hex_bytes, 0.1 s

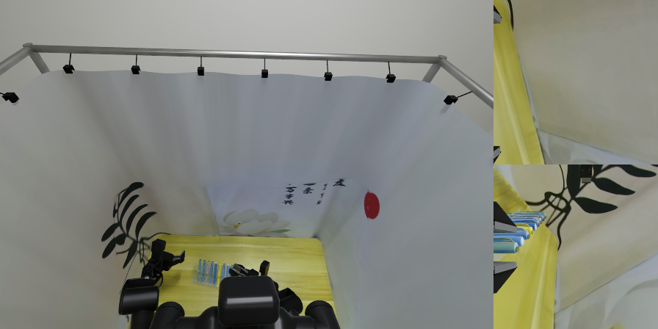R -24 1190 353, -85 14 51, 50 52 69, 31. L -306 1077 414, 22 57 80, 96 0 -27, 107. Camera 1297, 2 75 66, 100 -3 0

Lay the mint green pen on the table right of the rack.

8047F6808800800800FFF800800800800800800000
